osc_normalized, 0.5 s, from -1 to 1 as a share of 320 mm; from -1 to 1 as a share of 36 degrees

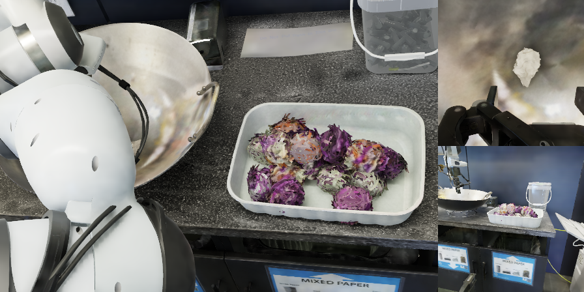R 715 312 171, 6 -3 -100, 72 69 3, 87. Camera 158 -196 873, 56 29 -78, 20 -96 -21

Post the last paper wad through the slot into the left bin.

[0.015, 0.007, -0.261, 0.098, 0.049, -0.154, -0.83]
